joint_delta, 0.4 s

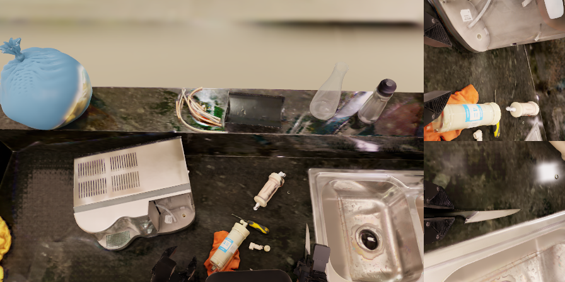R joints 35 -17 -1 -131 -45 52 -36, 270 -262 20, 49 -10 -86, -21 -98 0, 13. L joints 53 24 -2 -144 6 30 -5, 269 162 118, 72 -32 -62, -42 -91 -2, 64. Camera 45 44 1298, 49 3 -87, 3 -100 -2

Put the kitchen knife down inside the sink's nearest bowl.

R488481422440400589467487 L403573425493466583451499
